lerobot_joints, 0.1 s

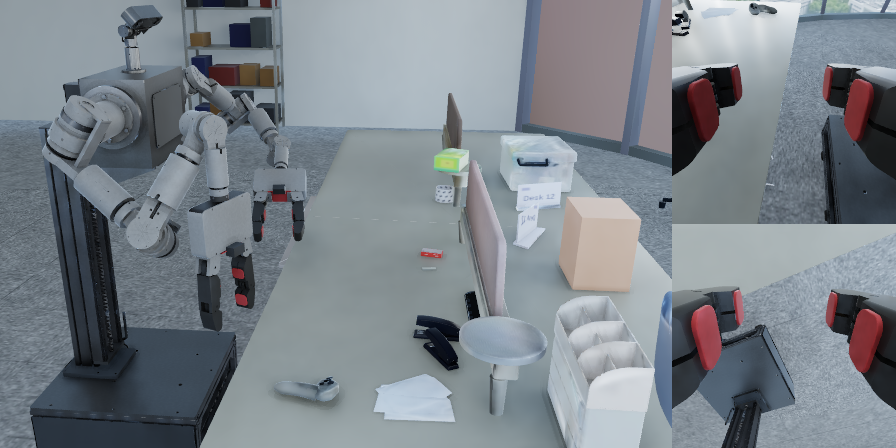R joints 146 -71 64 104 53 -140 -110, 437 -452 117, 3 -2 -100, -40 -92 1, 106. L joints -116 -35 165 -96 41 -29 -70, 460 80 118, 11 -89 -45, -99 -9 -5, 106. Torso joints 576. Base. Head -7 49. Camera 830 -1856 868, -9 94 -34, 100 9 0
{"right_j1.pos": 146.0, "right_j2.pos": -71.4, "right_j3.pos": 64.1, "right_j4.pos": 103.6, "right_j5.pos": 52.9, "right_j6.pos": -140.2, "right_j7.pos": -109.9, "right_grip.pos": 100, "left_j1.pos": -115.8, "left_j2.pos": -35.3, "left_j3.pos": 165.2, "left_j4.pos": -96.0, "left_j5.pos": 41.0, "left_j6.pos": -29.3, "left_j7.pos": -70.0, "left_grip.pos": 100, "t1.pos": 576.4, "forward.pos": 0.0, "left.pos": 0.0, "turn_left.pos": 0.0, "pan.pos": -6.9, "tilt.pos": 49.3}

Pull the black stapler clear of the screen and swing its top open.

{"right_j1.pos": 146.0, "right_j2.pos": -71.4, "right_j3.pos": 64.1, "right_j4.pos": 103.6, "right_j5.pos": 52.9, "right_j6.pos": -140.2, "right_j7.pos": -109.9, "right_grip.pos": 100, "left_j1.pos": -115.8, "left_j2.pos": -35.3, "left_j3.pos": 165.2, "left_j4.pos": -96.0, "left_j5.pos": 41.0, "left_j6.pos": -29.3, "left_j7.pos": -70.0, "left_grip.pos": 100, "t1.pos": 576.4, "forward.pos": 9.9, "left.pos": -1.9, "turn_left.pos": 0.0, "pan.pos": -6.9, "tilt.pos": 49.2}
